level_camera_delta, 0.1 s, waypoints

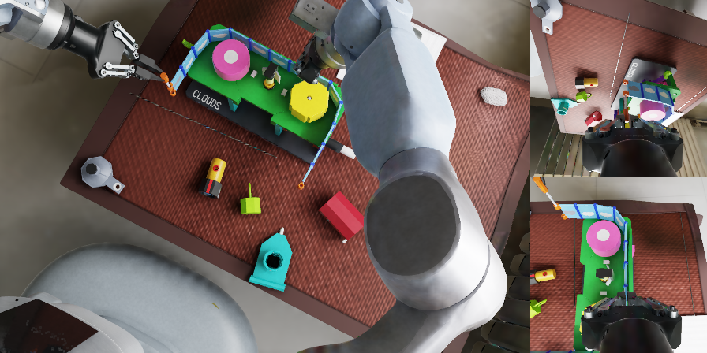R 56 983 345, -27 95 15, 48 0 88, 4. L -173 920 308, 69 71 -16, 23 0 97, 9. Camera 1118, 0 99 15, 100 0 0

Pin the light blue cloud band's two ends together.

R500500500500500500507 L501499500500500500491
